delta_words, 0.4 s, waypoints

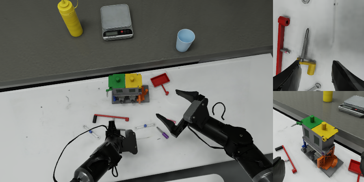R 110 562 185, -71 37 60, 65 0 76, 99. L -84 728 96, -2 94 33, 8 33 -94, 38. Camera 794, 0 92 38, 100 0 0

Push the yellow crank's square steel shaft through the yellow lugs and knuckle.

R left 1 up 1 tipaway 0 open 1 L left 5 up 5 away 21 tipaway 7 cw 9 tipleft 7
